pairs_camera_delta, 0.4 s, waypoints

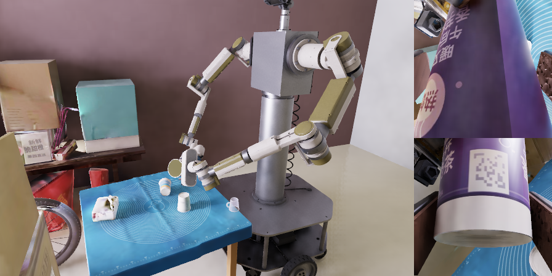R -92 153 1297, -8 40 -91, -79 53 30, 60. L -112 143 1255, -30 15 94, -2 99 -16, 84. Camera 783, 0 -94 -34

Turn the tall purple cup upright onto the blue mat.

R: grip=-41 | L: position x=+0 y=+0 z=+2 rotation rx=+0.1 ry=+0.1 rz=+0.0 grip=-4
